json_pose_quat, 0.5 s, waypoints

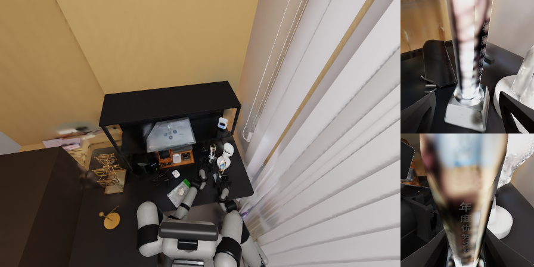R 437 -164 127, 98 17 -14, 17 -99 0, 35. L 571 -88 82, 92 -36 -15, -37 -93 -1, 67. Camera -92 -29 1199, 63 2 -78, 5 -100 2
{"right": {"position": [0.437, -0.164, 0.127], "rotation": [0.054, -0.752, -0.064, -0.653], "gripper": 0.035}, "left": {"position": [0.571, -0.088, 0.082], "rotation": [0.119, 0.743, -0.145, 0.643], "gripper": 0.067}}

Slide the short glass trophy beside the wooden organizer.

{"right": {"rotation": [0.055, -0.752, -0.064, -0.654], "gripper": 0.000}, "left": {"position": [0.611, -0.106, 0.089], "rotation": [0.123, 0.738, -0.147, 0.647], "gripper": 0.066}}
